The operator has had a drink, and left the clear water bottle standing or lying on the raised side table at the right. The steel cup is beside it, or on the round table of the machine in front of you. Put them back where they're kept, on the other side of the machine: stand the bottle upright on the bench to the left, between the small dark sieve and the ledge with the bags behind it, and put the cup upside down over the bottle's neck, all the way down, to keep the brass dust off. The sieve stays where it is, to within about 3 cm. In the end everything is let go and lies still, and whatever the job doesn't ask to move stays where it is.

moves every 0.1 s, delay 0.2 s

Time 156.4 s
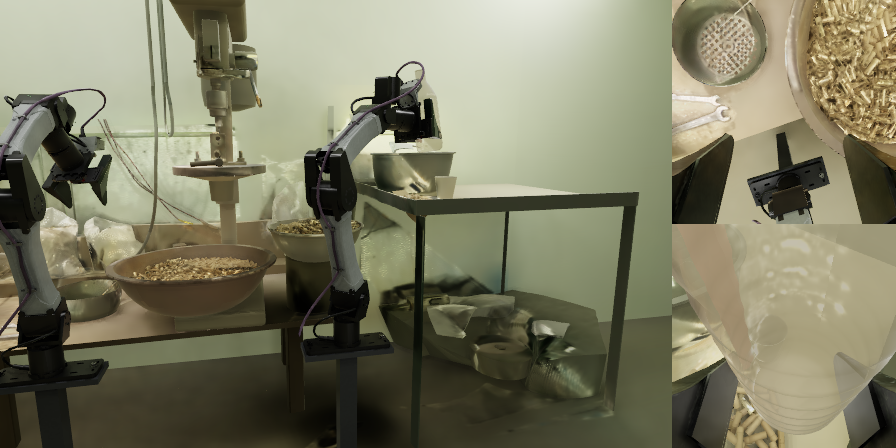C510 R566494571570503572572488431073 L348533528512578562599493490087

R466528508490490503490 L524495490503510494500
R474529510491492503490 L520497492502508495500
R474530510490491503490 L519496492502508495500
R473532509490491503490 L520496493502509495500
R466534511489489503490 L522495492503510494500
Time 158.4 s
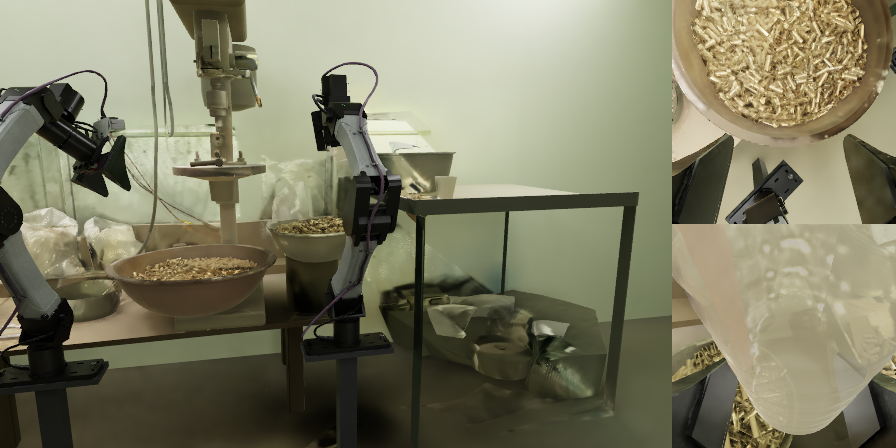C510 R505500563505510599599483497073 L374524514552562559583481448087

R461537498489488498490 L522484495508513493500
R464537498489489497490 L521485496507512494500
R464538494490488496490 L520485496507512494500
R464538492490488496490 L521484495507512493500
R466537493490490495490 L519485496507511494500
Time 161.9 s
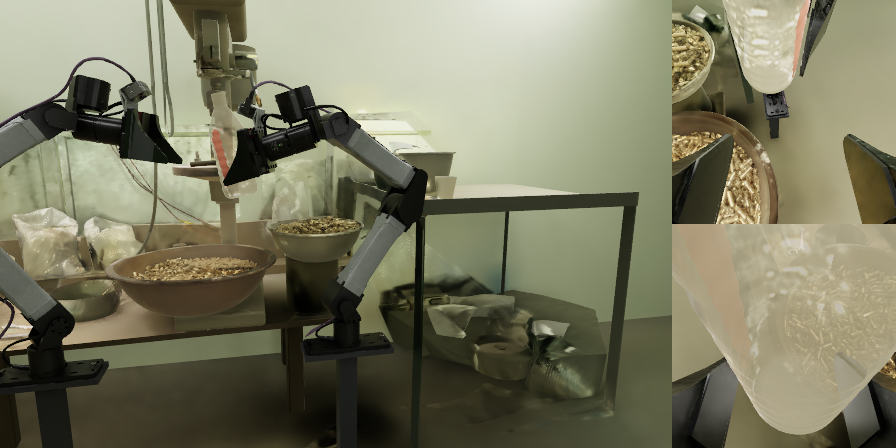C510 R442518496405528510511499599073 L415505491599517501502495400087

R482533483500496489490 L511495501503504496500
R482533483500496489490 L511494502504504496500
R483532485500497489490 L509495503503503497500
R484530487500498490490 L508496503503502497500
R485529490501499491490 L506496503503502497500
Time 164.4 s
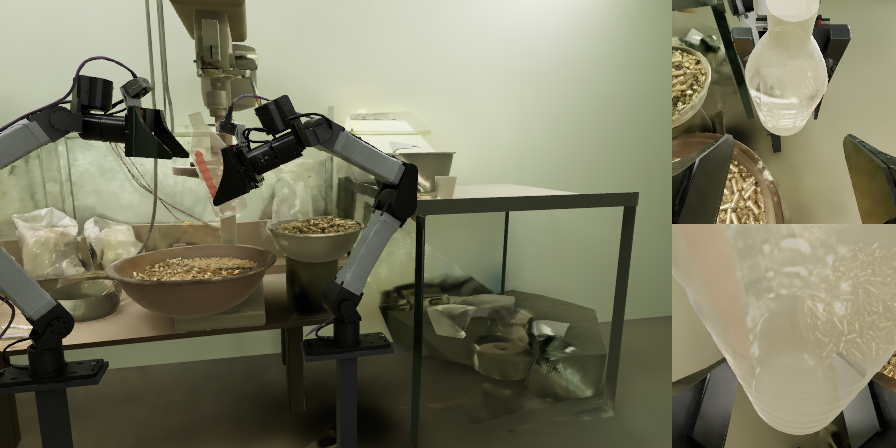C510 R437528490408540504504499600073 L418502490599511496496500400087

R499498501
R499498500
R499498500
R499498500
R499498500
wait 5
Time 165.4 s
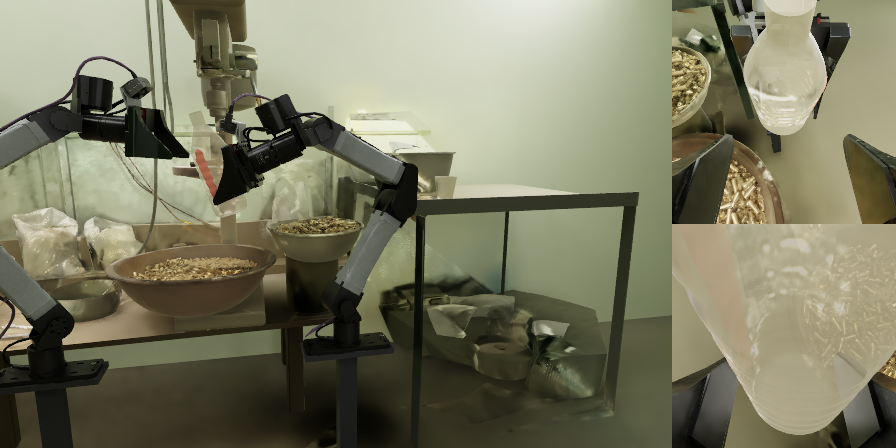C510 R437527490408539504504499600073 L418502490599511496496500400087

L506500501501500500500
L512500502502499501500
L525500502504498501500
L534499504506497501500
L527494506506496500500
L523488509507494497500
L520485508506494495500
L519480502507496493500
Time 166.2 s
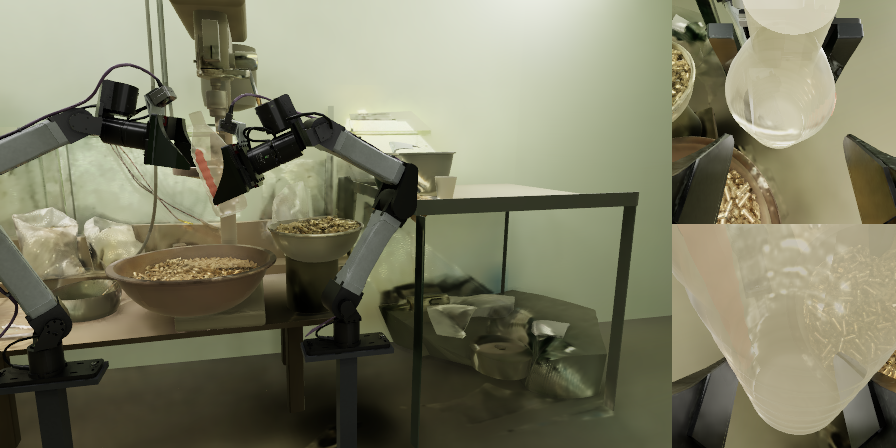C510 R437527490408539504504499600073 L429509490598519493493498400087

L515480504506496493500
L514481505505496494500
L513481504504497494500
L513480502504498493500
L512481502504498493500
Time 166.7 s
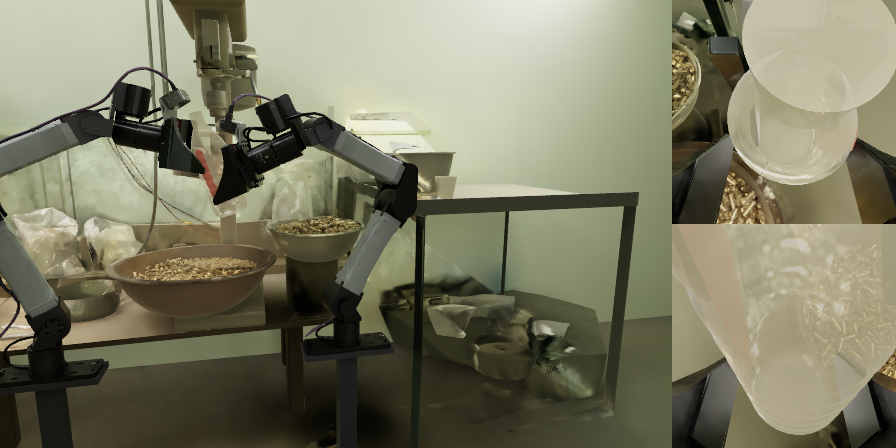C510 R437527490408539504504499600073 L435510490598520496495501400087

L511481502504497493500
L512482503503497494500
L512483503503497494500
L509482503503497494500
L506481503503497494500
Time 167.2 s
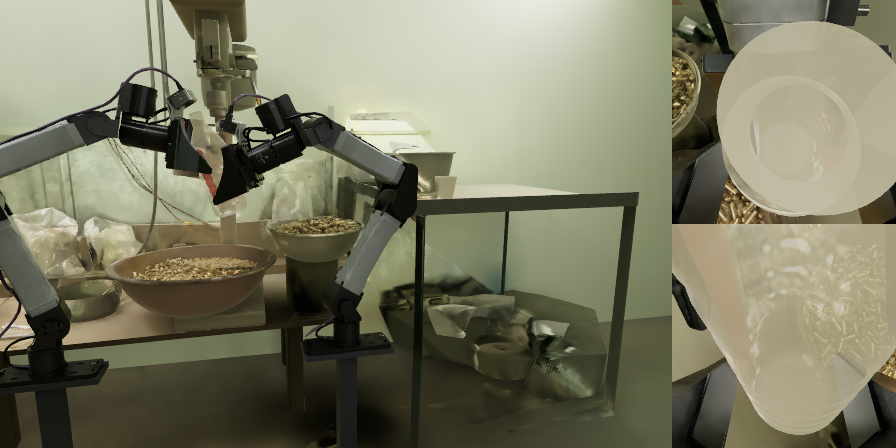C510 R437527490408539504504499600073 L438510490598520495495502400087

L504480503503497494500
L504480503503497494500
L503480503503497494460
L503481503502497494460
R500501497 L502483507502496494460
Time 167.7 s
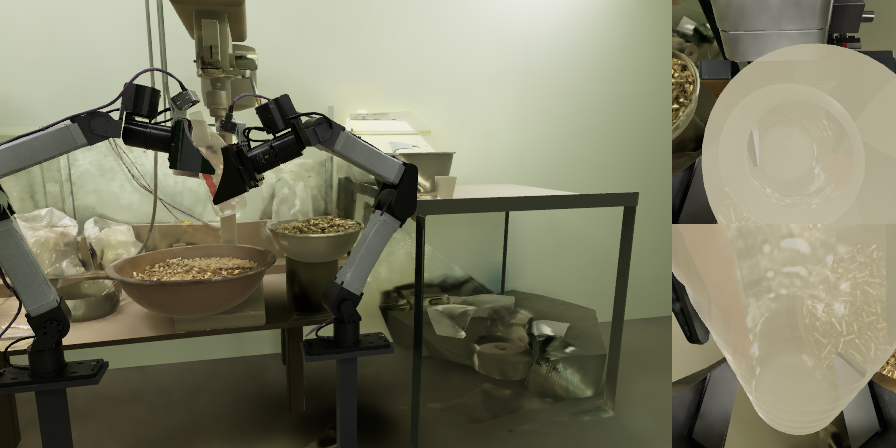C510 R437527490408539504505499600073 L440510489598520495494502400080

R500503498 L502485506502496495460
R500504498 L502486506502497495460
R500504498 L502487506503497495490
R500506498 L502488506503497495490
R500506498 L502489505503497495490
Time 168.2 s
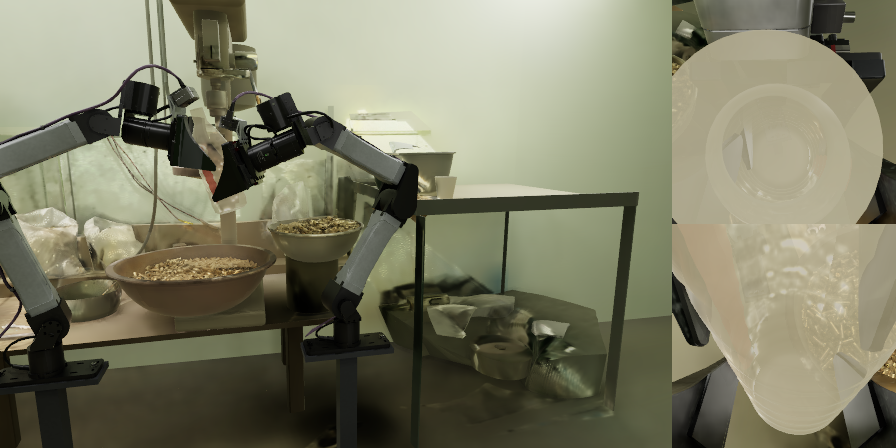C510 R437525490407537505505499600073 L440508488598519494494502400073

R500506499 L502489505503497496490
R500506499 L502490506503497496490
R500506499 L501490506503498496490
R500506499 L501490505503498496490
R500506499 L501490505503498496490
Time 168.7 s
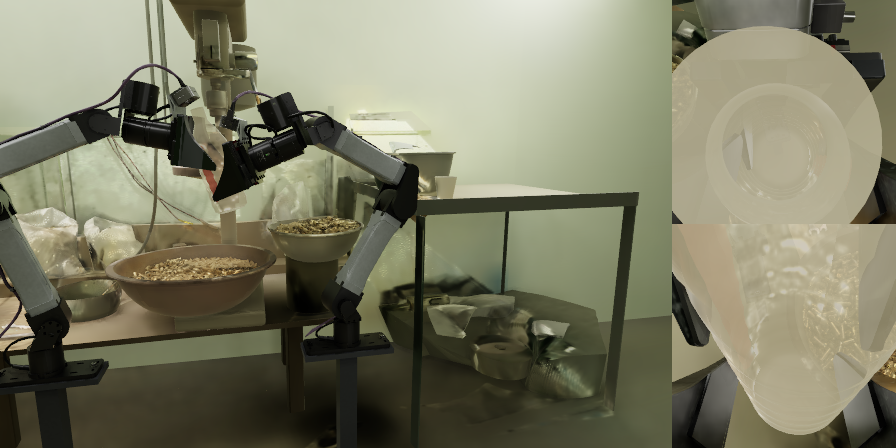C510 R437525490407537504504500600073 L440508488598519495495502400073

R500506499 L501490505503498496490
R500506499 L501491505503498496490
R500506499 L501491505503498496490
R501506500 L501492505503498496490
R501506500 L501492505503498497490
R501506500 L501492504503498497490
R501506500 L501492504502499497490
R501506500 L501492504502499497490
R501506500 L501492504502499497490
R501506500 L501492504502499497490
R501505500 L501492504502499497490
R501504500 L500492504502499497490
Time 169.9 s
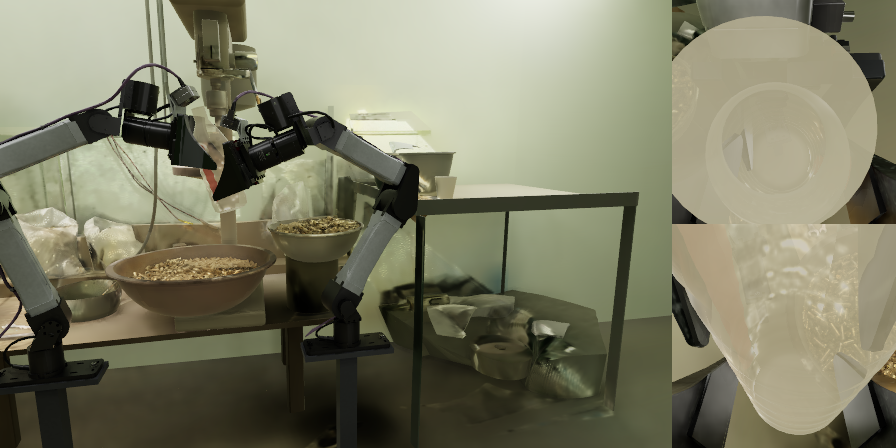C510 R437525490407536504504500600073 L440508488598518495495502400073

R501504499 L500492503502499497490
R501504500 L500492503502499497490
R501504500 L500492503502499497490
R501504500 L500492503502499497490
R501504500 L500492502502499497490
R501504499 L500492502502499497490
R501504499 L500492502502499497490
R501504499 L500492502502499497490
R501504499 L500492502502499497490
R501504499 L500493502502499497490
R501504499 L500493502502499497490
R501504499 L500493502502499497490
R501504499 L500493502502499497490
R501504499 L500493502502499497490
R501503499500500499514 L500494501501500498490
R502502499500500500514 L500496500500500500490
R505504499500500500513 L500491500
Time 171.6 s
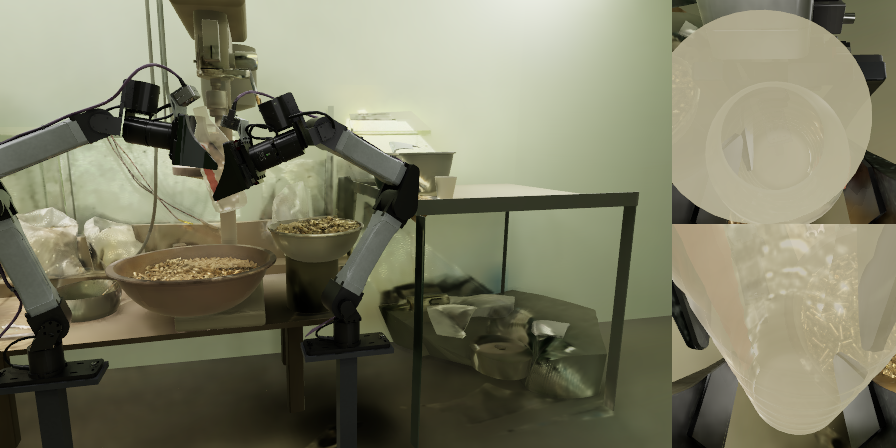C510 R437525491407536505505500600073 L441508489598518496495502400073

R511506496 L500487492499504500490
R523503492499495499500 L496481489499506499490
R533502489499494497500 L492475488500507497490
R543501498499496495500 L483473489501506496490
R550504509500497491500 L476477492502504497490
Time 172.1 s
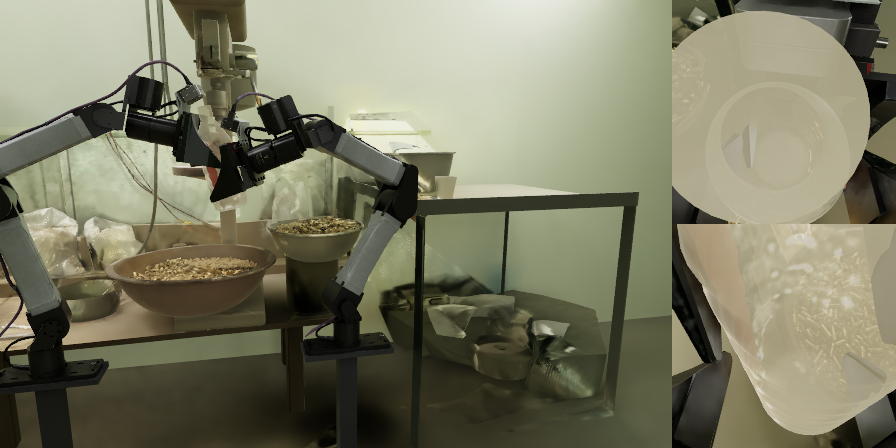C510 R436526492407534511511498599087 L441507492598522502501500400073

R546510525501502488500 L468487499501501500490
R541513537503507487500 L461496499500500503490
R533511538505509489500 L467503481495507504490
R528509543507511490500 L468510462491513505490
R526506545507512491500 L468513456488515505490
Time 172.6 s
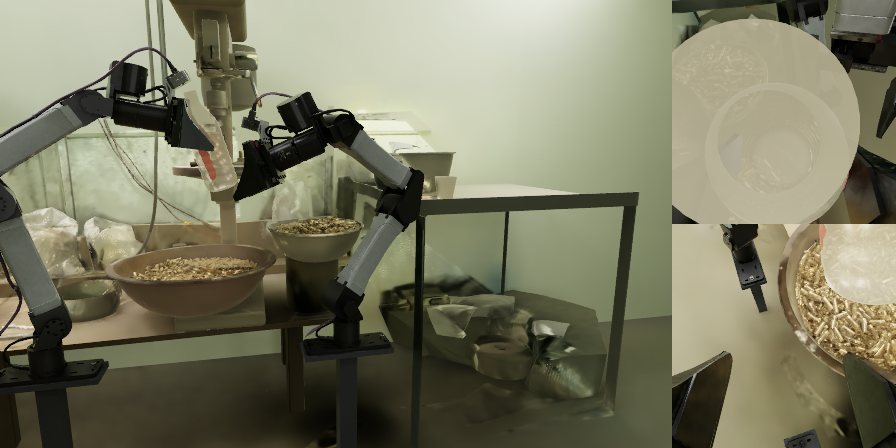C510 R449526494409540510513503599087 L431498507595518525523509403073

R526505550508514492500 L466514457487514505490
R526502547509513493500 L464516463486511505490
R526499544509511493500 L469518464486512504490
R525499543509511493500 L474521464486512503490
R526497543510511493500 L479523466485513502490
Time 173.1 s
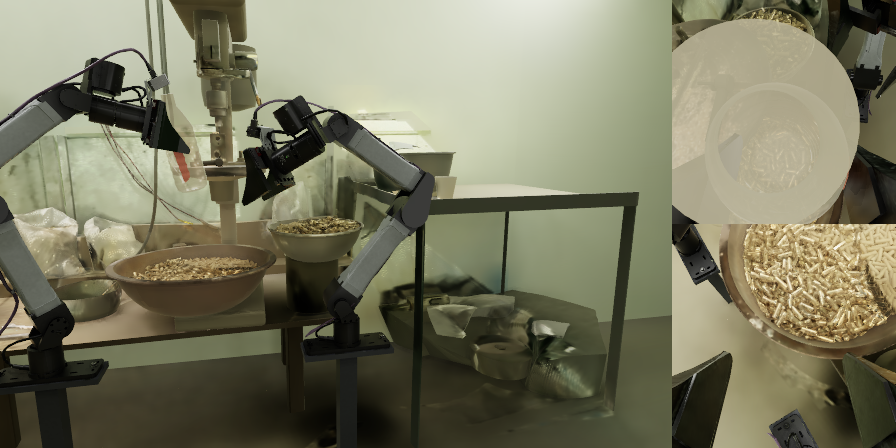C510 R453530509417548529534502594087 L413500515587525543542511410073

R526496541510510493500 L484524468485513501490
R525495538510509493500 L490526469484514501490
R526493538510510493500 L495528474484514500490
R525491538510509494500 L499528477483514498490
R526489538511510494500 L502528481484514497490
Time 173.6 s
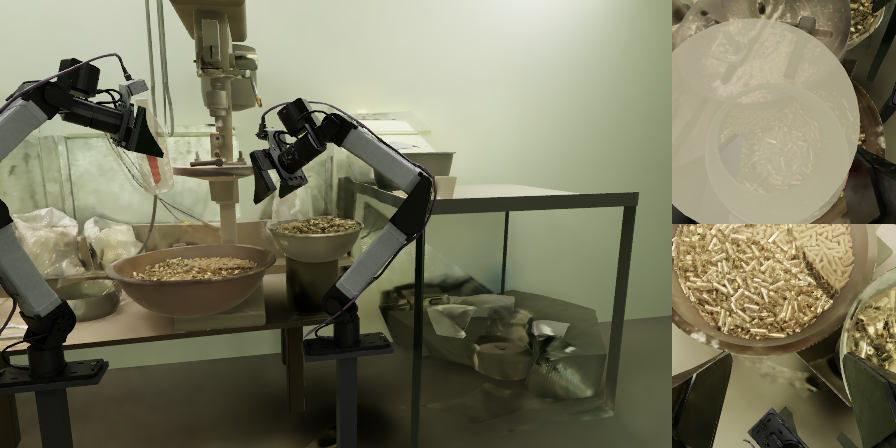C510 R458531525428551547553498584087 L395501522574529561560515421073

R528486537512510495500 L505528484484514495490
R529483535512509496500 L509529487484515494490
R531481537513510496500 L511530491484515492490
R523481525512505497500 L523527485484519491490
R524480522512504496500 L525528489484519490490
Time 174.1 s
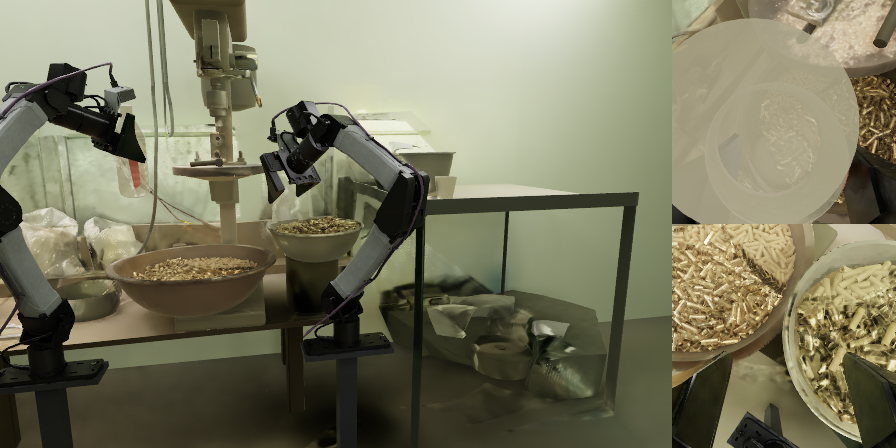C510 R467533540442554561569493572087 L379505531557533576575519436073

R529479524512506496500 L524527495485518489490
R538479530513511496500 L517529503485514488490
R528480521512507495500 L523527500486517488490
R529479518512506495500 L525525503487517487490
R533479519512507494500 L524523506489516487490
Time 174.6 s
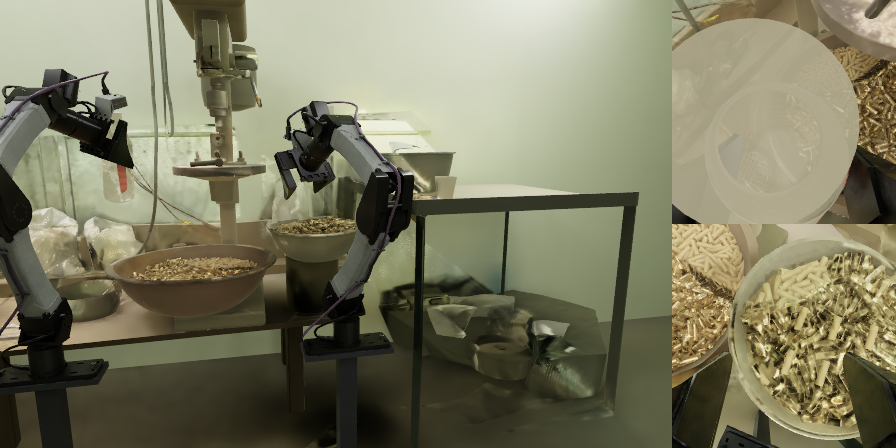C510 R478531553456552573582490556087 L366509538543537582584519448073

R544478524513511494500 L518523512490513486490
R533479516512507494500 L526521507491516486490
R532478513512506493500 L525523509490515486490
R535479512511507493500 L523523511491513485490
R545478515511511493500 L517525515491511485490
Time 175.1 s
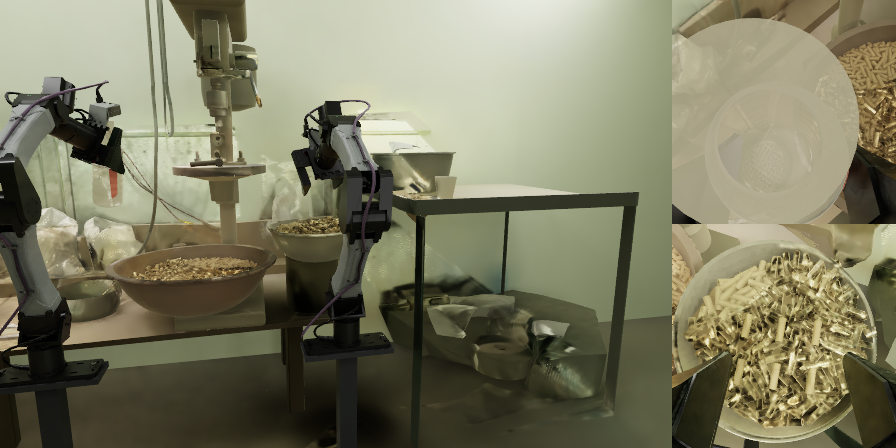C510 R490530561468549581590487543087 L356513547531540586589518459073

R535479511510507493500 L524523511492513485490
R534479508510506492500 L524525513492512484490
R537477507511508492500 L524526515492511483490
R546475508511511492500 L519527519492509482490
R535477505510508492500 L525525515493511483490
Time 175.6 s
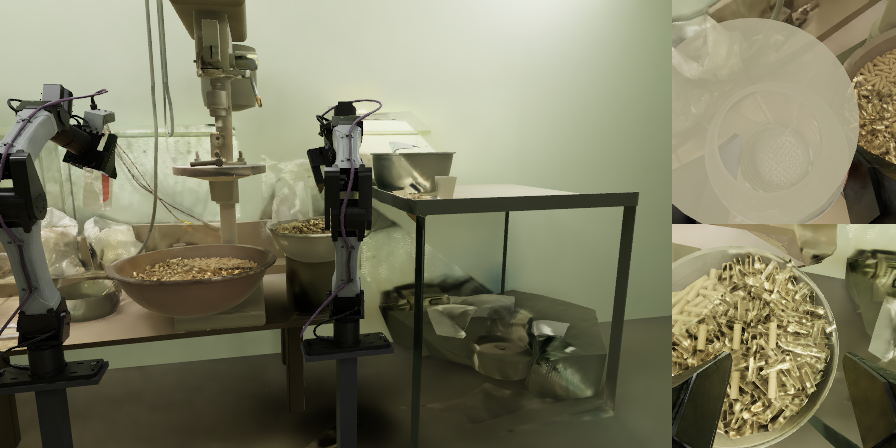C510 R503529567481547586595487528087 L346516554519542589594520471073

R535477504510507492500 L525527517493511482490
R538476504510508492500 L525528519493510482490
R547476504510512492500 L520528523494507481490
R535477502509508491500 L526526519495510482490
R534476501509508492500 L526528521495509482490
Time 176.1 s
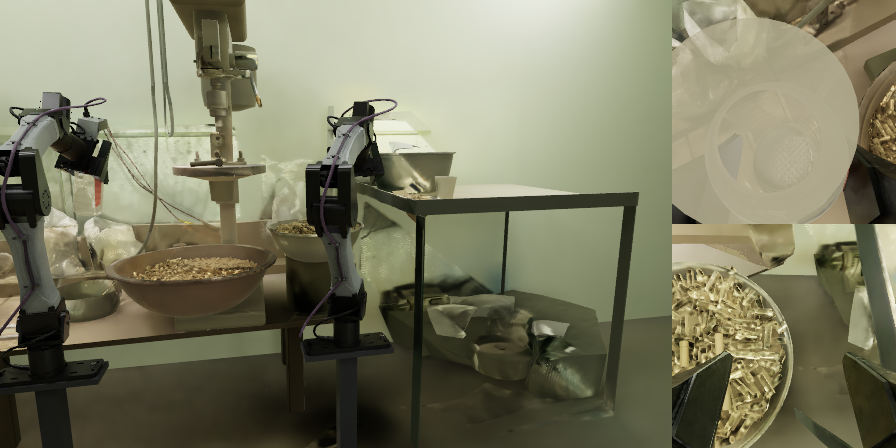C510 R518527571495543590599488511087 L335521562506543590597519485073

R538476501509509492500 L526529523496508481490
R548476501509513493500 L522530528497506481490
R536478500508509492500 L527528523497509481490
R534477501508509493500 L526530524497509482490
R538476501509510494500 L526531527498508482490
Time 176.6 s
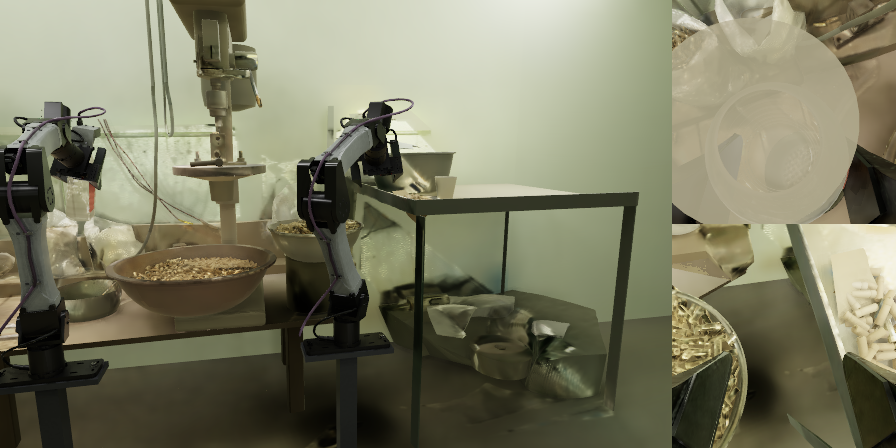C510 R533526573509539592599489495087 L324526571492544589599517500073

R547477501509513495500 L524533532499506482490
R537478500508510494500 L530530527499509482490
R535477501508509494500 L529533528499508482490
R538476501509510495500 L528534529500507482490
R547478502509513496500 L524535535501505482490
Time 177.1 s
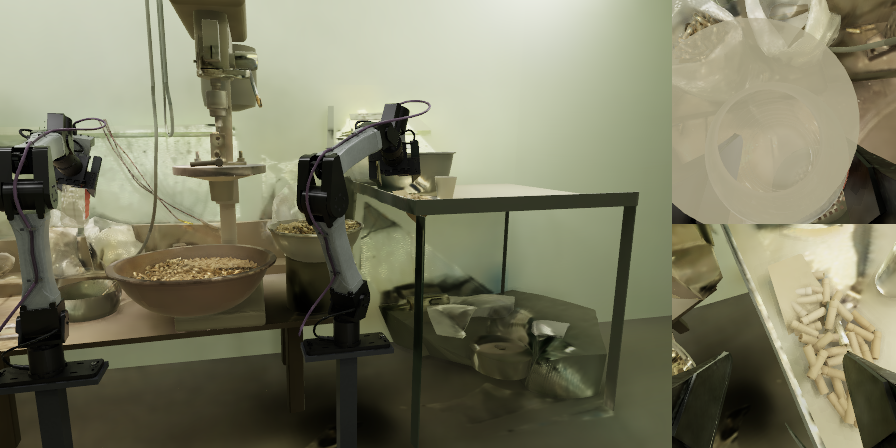C510 R546526575520536591598492481087 L316532579481544588598516513073

R537478500508511494500 L530531530501508483490
R536477501508510494500 L530534531501508483490
R537475500509511493500 L531532530502508484490
R541478499508512494500 L531531531503508484490
R538479499507511494500 L532531531503509484490
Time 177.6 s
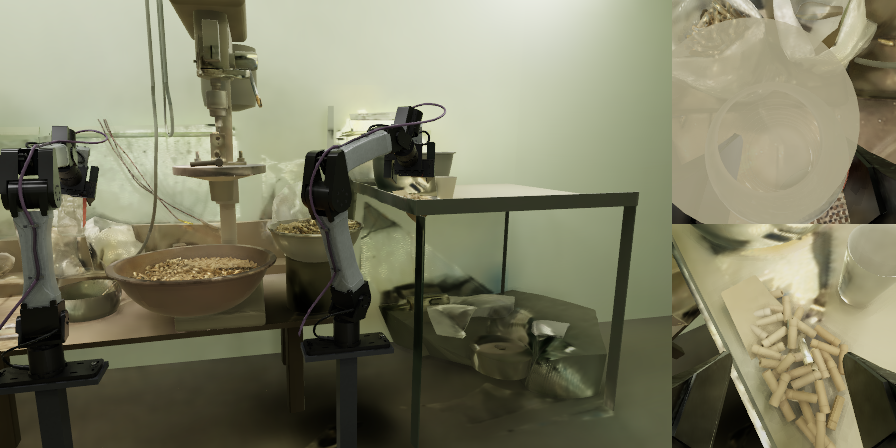C510 R558526578528531591596499470087 L307539586469545584595514527073

R533478497507510493500 L536531528502511484490
R529477495506510492500 L539528525502512484490
R526476494505509491500 L541525522502514485490
R523478493504508491500 L543522521503514485490
R523480492503508491500 L544521520503515485490
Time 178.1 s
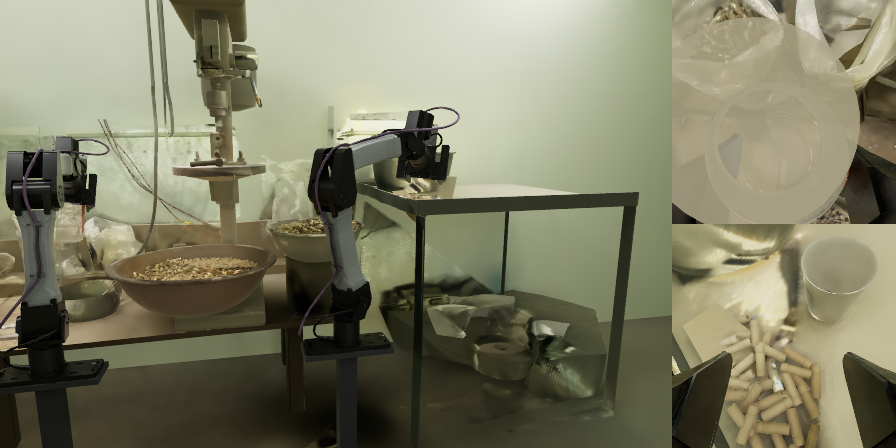C510 R569526582536526590592506462087 L301546593460543581591513538073

R522480491503508491500 L545522520502515485490
R522480491503508491500 L545525520501516485490
R522481491503509491500 L545527520501516485490
R520482491502508491500 L547525519501517485490
R517482490501507491500 L548522517501517485490
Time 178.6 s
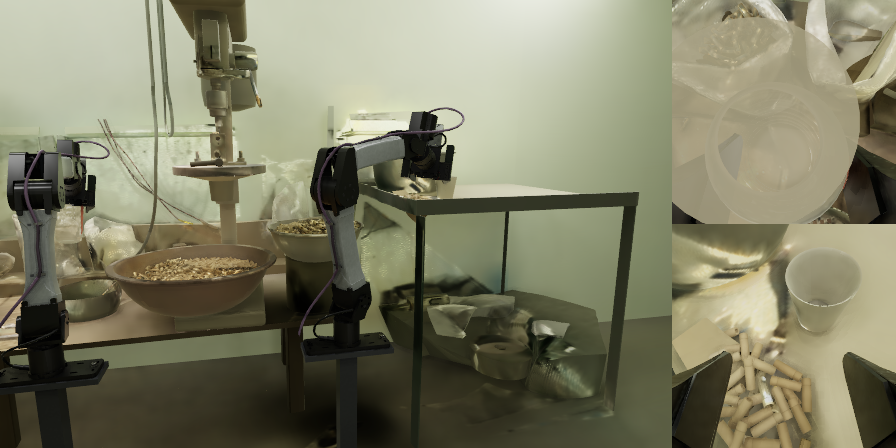C510 R573525583538524589591508459087 L298547596456540580590513543073

R515484489500507492500 L550520516501518485490
R514484489500506492500 L550520515501518485490
R514483489500506491500 L551520515500519485490
R513483489500506491500 L551521515500519485490
R511483490500505491500 L548519513500518485490
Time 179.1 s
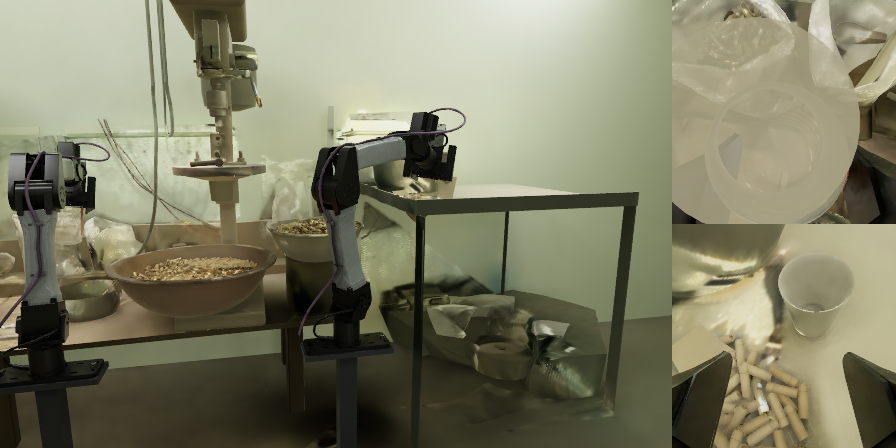C510 R574525583539523589590509458087 L297548596455540580589512544073

R506486493500503493500 L545514513500518487490
R503491495500501495500 L540508512501517489490
R500495497500500497500 L531503509501515492490
R499497498 L522502505500512494490
R498497499 L515502503500510496490
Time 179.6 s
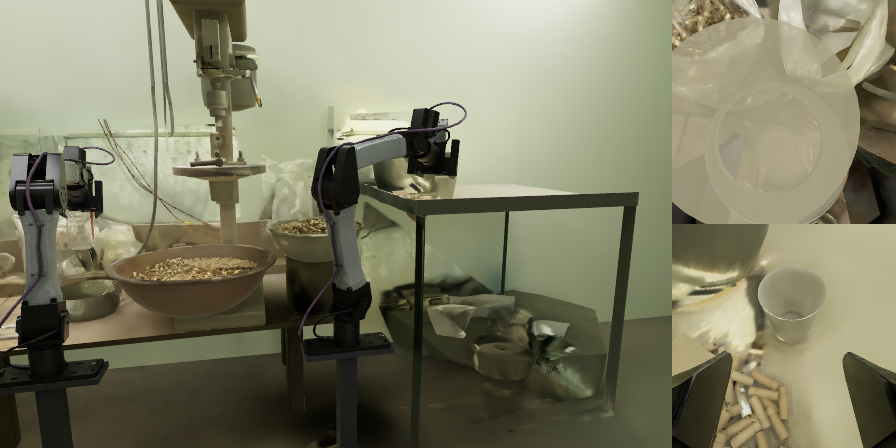C510 R578522581545520587588503453087 L305552599463543582592504539073

R498497499 L511502501500508497490
R498497499 L508502501499506497490
R497497499 L506502500499504498490
R497498500 L503501499
R497498500
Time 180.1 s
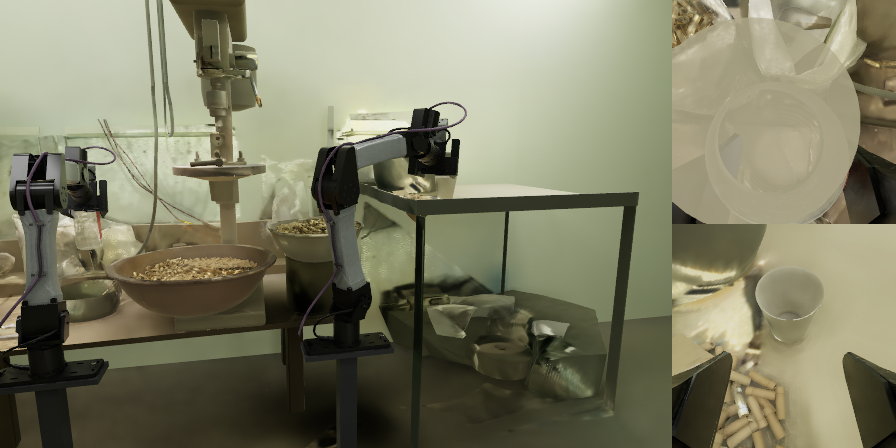C510 R578522581546520587588502453087 L309553600471544585595500532073

R498499500
L499498500
L499498500
L499498500
L499497500
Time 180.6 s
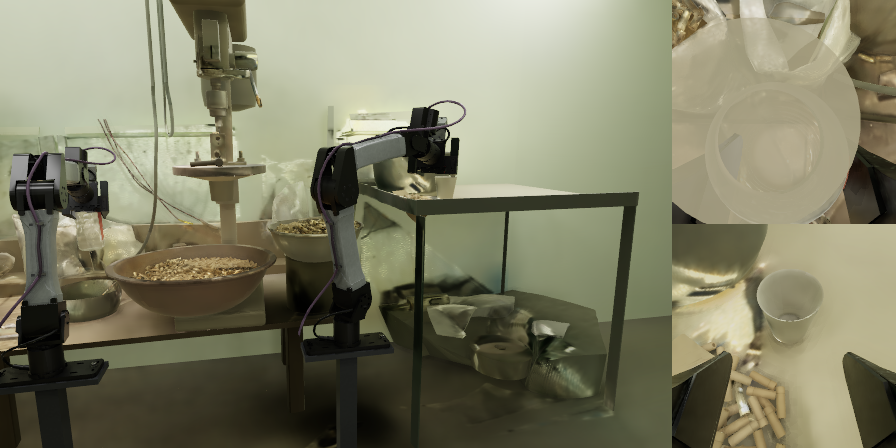C510 R578521580546519587588501453087 L310553600474545585595499530073

L499497500
L499497500
L499498500
L499497500
L499497500
R502503504500502500500 L500505501
R503505508500504500500 L501512502500500499490
R507510515499508501500 L502527503
R511517522498512502500 L503541504499500498490
R512519519498511503500 L502535504
R518522519498510504500 L501534506
R521521518498510503500 L501532510504500499490
R517519517498508503500 L501527511505500500490
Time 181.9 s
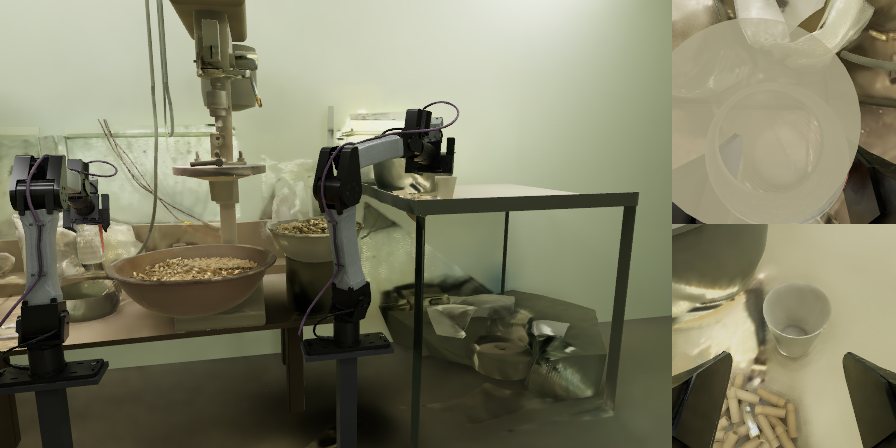C510 R578521585552518584585500447087 L311565598475551582595499530073

R516516519498505503500 L501535509504500499490
R516511517499504502500 L502538508503500499490
R515506516 L502535507504500500490
R513504517 L502532507503500500490
R511503516 L502525507504500500490
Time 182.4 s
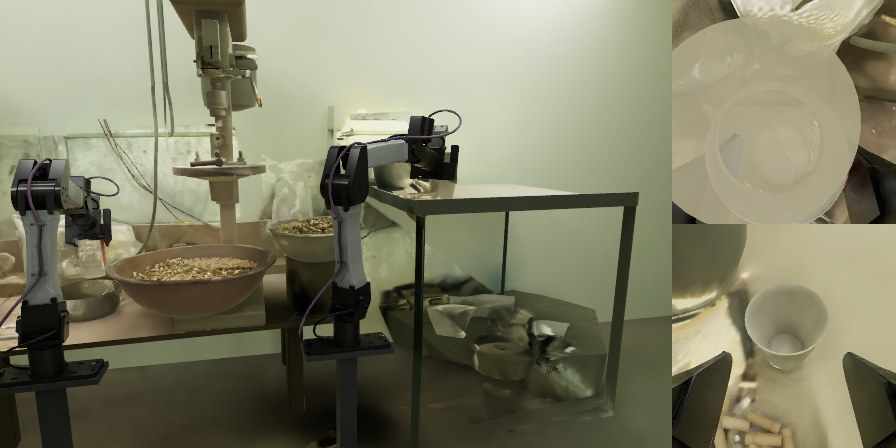C510 R583526590556521580582500442087 L310575599474550583595499530073

R510503516 L502520507505500500490
R509505515 L502516507505500500490
R508505513 L502515506504500500490
R506504511 L503512505503500500490
R507504512 L503512504
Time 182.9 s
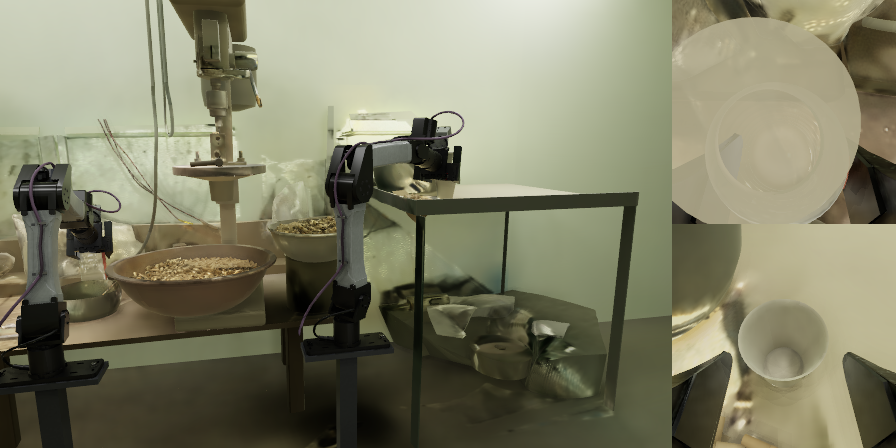C510 R586527593557520579581500441087 L310586599474550583595499530073

R507504513 L503514503
R509506515 L504516503
R509508515 L504518502
R508507514 L504518501
R506506511500501501460 L504514501
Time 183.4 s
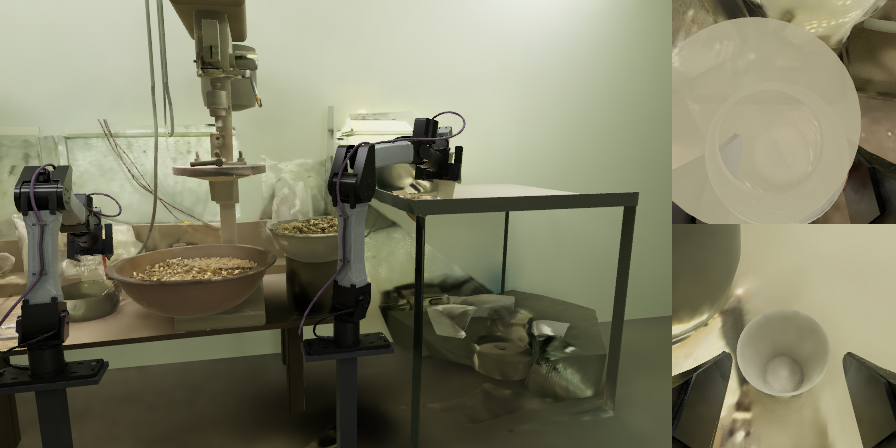C510 R588527595557520579581500441087 L310588600474548584595499530073

R504504509500501501460 L504510502
R504504508500501501460 L504508502
R504505508500501501460 L504508502
R504505508500501501460 L503508502
R503504507500501501460 L503506501
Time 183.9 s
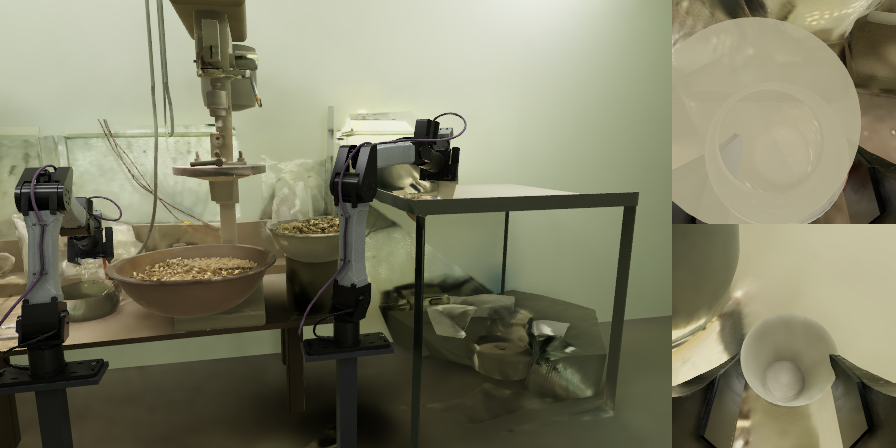C510 R589527597557520579581500441063 L310590600474548584595499530073

R502504504 L502502501
R501504502 L501502499
R500504501 L500502499
R500504500 L500502499
R500504500 L500502499
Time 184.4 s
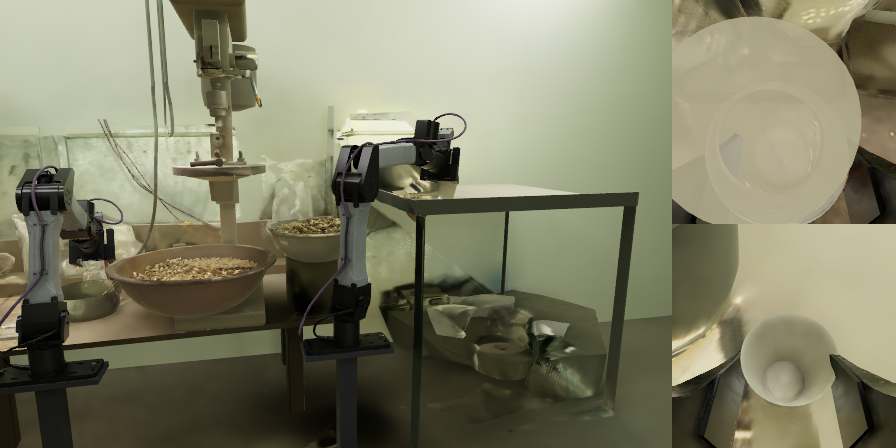C510 R590527598558520579580501441063 L311591601475547585595498530073

R500504500 L500502499
R500504500 L500502499
R500504500 L500502499
R500504500 L500502499
R500504500 L500502499
R500504500 L500502499
R500504500 L500502499
R500504500 L500502499
R499497499 L500502499499500499515
R499491499500500500490 L500502499499500499515
R496479496 L500502499499500499513
R492467491502500499490 L502512493494500498500
R485455487505501498490 L503516487491500498500
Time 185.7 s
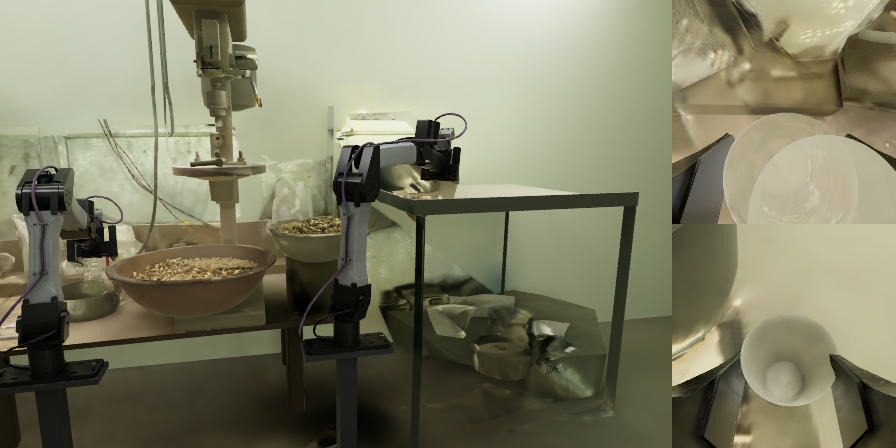C510 R590527599558520579580501440063 L310587603474541587595497530086

R480449483509501498490 L504515484491500498500
R478452481509501498490 L504514483491500498500
R472448477512501497490 L506510477491500498500
R466439473516501495490 L508508471491500498500
R461433470519501494490 L509510466490500498500
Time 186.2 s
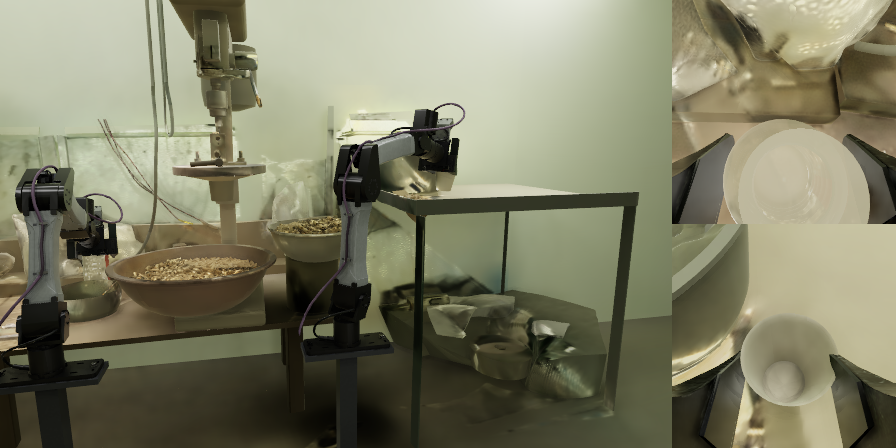C510 R588520598558519579580505440063 L310585603474539588595497530086

R469446474516501494490 L508517469488500497500
R470453477517501494490 L510520467487500497500
R470457481518500495490 L512522463486500496500
R465455481519499495490 L514521457485500495500
R471452481518499493490 L513521463486500495500
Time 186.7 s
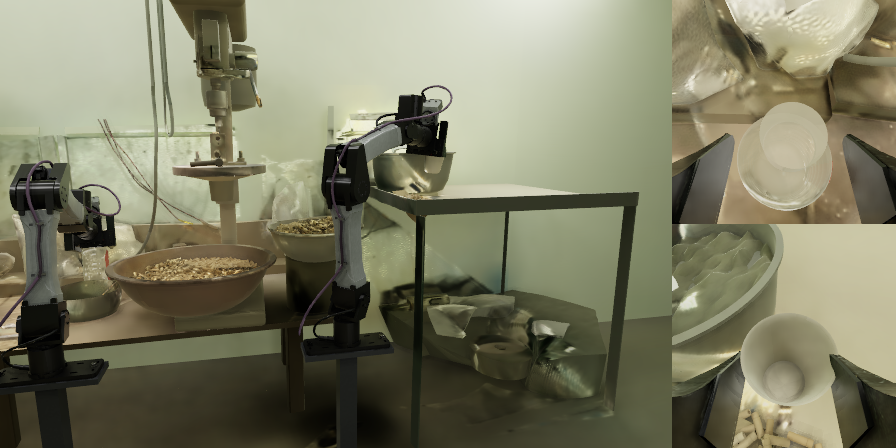C510 R577506592558507581580511442063 L312578599473535590595497530086

R468447478521499492490 L516518464486500494500
R465447477522498492490 L519520462485501492500
R458449478523496492490 L523520458484501490500
R467453480520497493490 L520523463485501491500
R467452478521497493490 L523521463485501489500
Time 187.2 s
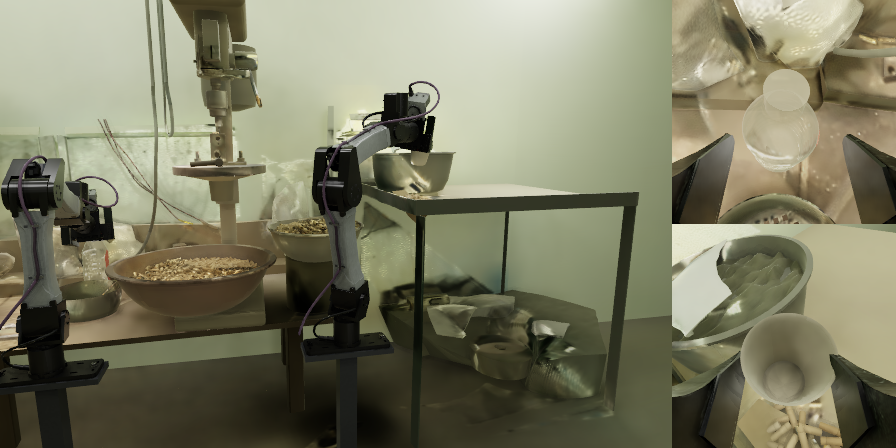C510 R565499590555495584583518447063 L315570591474534590595495530086

R465453477521496493490 L528523461484502487500
R458455477522494493490 L533521458484503485500
R467458477519496493490 L527524463484503487500
R467457475520496493490 L528523463485503486500
R464458474521495493490 L530525462484503485500
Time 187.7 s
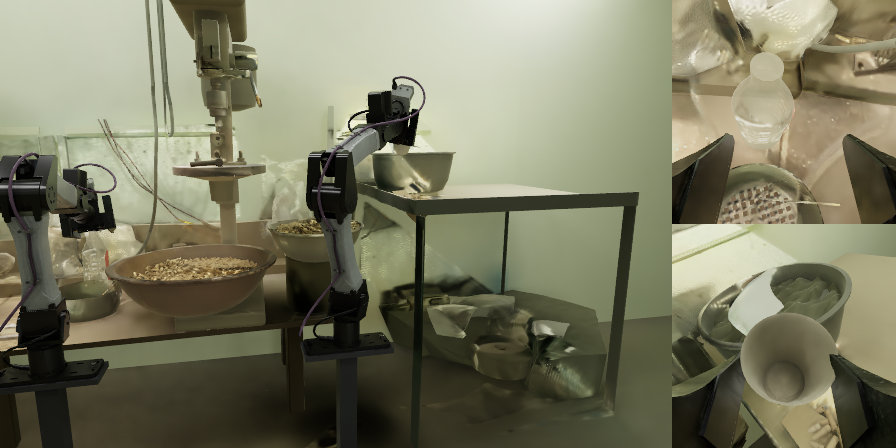C510 R552490589547479586588523458063 L321561583477534591595486529086

R457460473521492493490 L535521458484503483500
R468463474518495494490 L528524464484503486500
R469461471519495494490 L528523464485503486500
R466463470520494495490 L529524464484503485500
R458466469520492494490 L535518461485503483500
